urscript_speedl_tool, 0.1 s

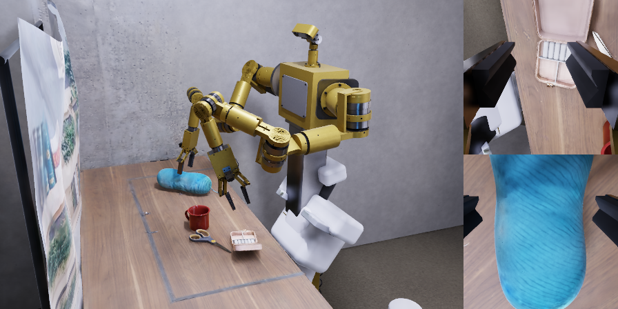R -232 802 1959, -20 98 8, 40 1 92, 90. L 31 702 1404, 34 94 5, -92 34 -18, 45. Camera 907, 0 34 94, 100 0 0

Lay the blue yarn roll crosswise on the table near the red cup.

speedl(in_tool([-0.058, 0.016, 0.185, -0.03, -0.02, 0.00]), a=5) # right
rq_move(0) # right
speedl(in_tool([0.000, 0.000, 0.000, 0.00, 0.00, 0.00]), a=5) # left
rq_move(126) # left
